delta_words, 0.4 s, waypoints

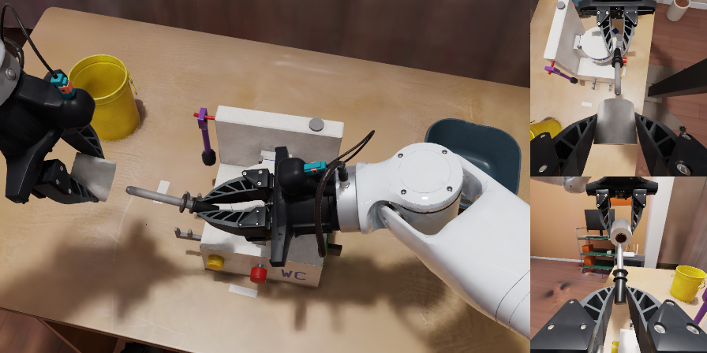R -67 605 311, -97 23 5, 5 0 100, 15. L -197 539 320, 35 94 -2, -6 0 -100, 46. Camera 809, 0 86 51, 100 0 0

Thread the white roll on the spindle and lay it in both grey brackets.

R right 0 tipaway 0 close 15 L right 7 down 7 near 2 tipaway 0 close 5
